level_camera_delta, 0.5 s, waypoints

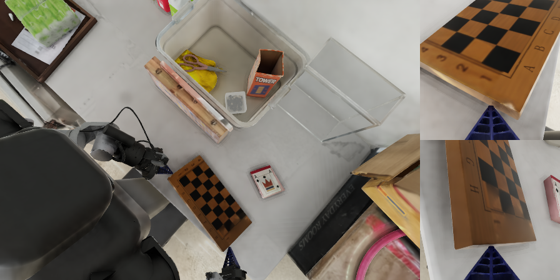R 72 945 -288, -3 58 81, 76 -52 39, 0. L -158 953 -1, 69 62 -38, -30 -24 -92, 0. Camera 1019, 0 99 13, 100 0 0

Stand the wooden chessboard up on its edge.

R505461516503498501500 L516458505498499498500
